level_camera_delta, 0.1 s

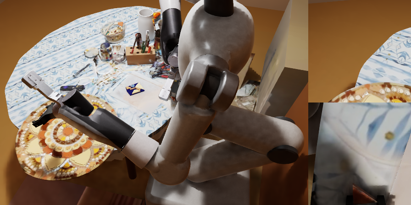R 92 911 801, -2 100 1, -90 -3 43, 27. L -420 741 555, -74 60 31, 39 1 92, 69. Camera 924, 0 77 64, 100 0 0

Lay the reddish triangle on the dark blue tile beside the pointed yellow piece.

R500497500500500500491 L500500500500500500501
